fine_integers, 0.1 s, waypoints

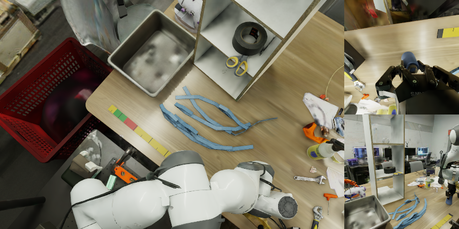R 406 -430 76, 0 0 -100, 8 100 0, 47. Camera 224 -94 1320, 19 15 -97, 64 -77 1
40559,-43001,7631,-1271,-31362,49,4707

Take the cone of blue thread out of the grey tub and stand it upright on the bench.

40540,-42997,7628,-1224,-31334,75,6561
